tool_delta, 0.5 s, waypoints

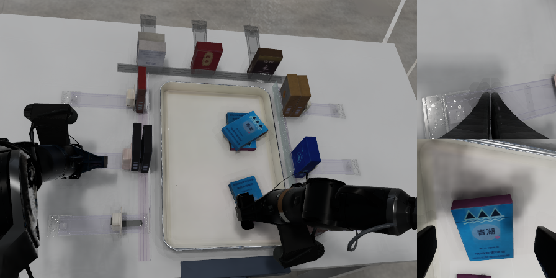R 245 670 223, -8 96 27, -97 -1 -26, 82. L -95 702 311, 27 84 48, 96 -27 -7, 0. Camera 719, 19 87 46, 98 -21 0

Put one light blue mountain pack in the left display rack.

R503497502501501500499 L489499502501497501500
